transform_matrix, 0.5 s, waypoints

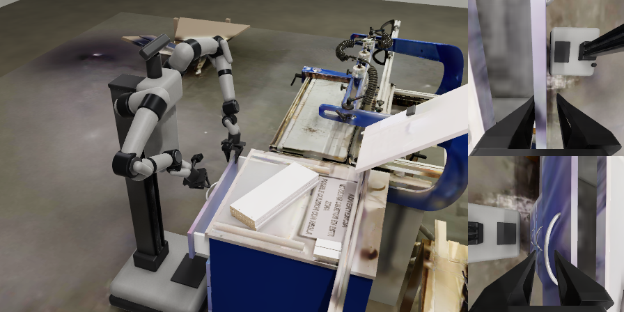R 197 -29 -55, 36 45 -81, 91 3 42, 31. L 232 197 -60, 2 -29 -96, -100 -3 -1, 34. Camera 862 -1441 1166, -29 77 -56, 94 35 0
right matrix: -0.211 0.907 0.365 0.197 0.891 0.026 0.453 -0.029 0.401 0.421 -0.814 -0.055; gripper: 0.031
left matrix: 0.022 -1.000 0.018 0.232 -0.956 -0.026 -0.292 0.197 0.292 -0.011 -0.956 -0.060; gripper: 0.034

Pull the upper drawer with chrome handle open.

right matrix: -0.184 0.923 0.338 0.204 0.903 0.023 0.430 -0.048 0.389 0.385 -0.837 -0.028; gripper: 0.033
left matrix: 0.032 -0.999 0.007 0.214 -0.957 -0.032 -0.289 0.197 0.289 0.002 -0.957 -0.060
